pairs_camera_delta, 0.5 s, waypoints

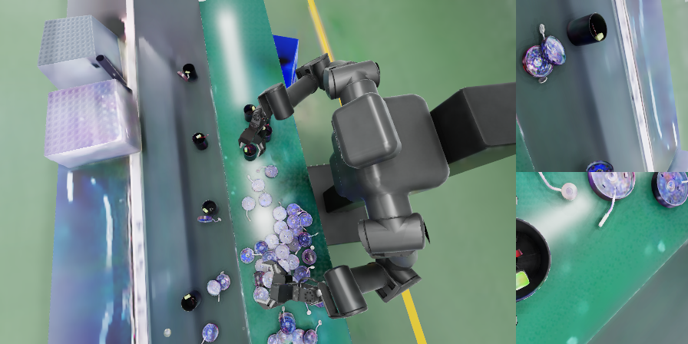R -36 -97 1094, -23 66 71, -88 -45 13, 85. L -2 378 825, -81 6 58, 15 -94 30, 107. Camera 1071, 0 -28 -96

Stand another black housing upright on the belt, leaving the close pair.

R: position x=-2 y=+0 z=-8 rotation rx=-0.2 ry=-0.1 rz=+0.2 grip=-37
